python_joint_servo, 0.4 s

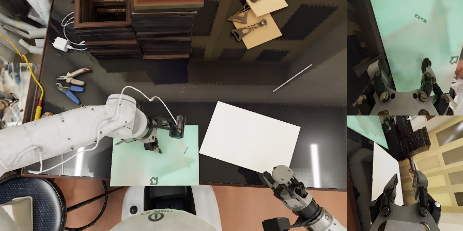R joints -6 69 -27 -138 -97 9 -57, 184 -325 129, 81 58 -9, 31 -29 91, 40. L joints 148 69 -146 -102 -7 -30 -36, 326 -11 13, -17 -37 -91, -98 18 11, 85. Camera 252 -47 775, 19 -2 -98, -9 -100 0
right.servo_j([-0.105, 1.208, -0.477, -2.403, -1.689, 0.151, -0.995])
right.gripper.move(0.040)
left.servo_j([2.577, 1.201, -2.545, -1.782, -0.125, -0.532, -0.625])
left.gripper.move(0.085)

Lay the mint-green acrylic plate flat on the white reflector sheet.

right.servo_j([-0.062, 1.216, -0.646, -2.404, -1.891, 0.316, -1.055])
left.servo_j([2.560, 1.172, -2.539, -1.862, -0.126, -0.489, -0.625])
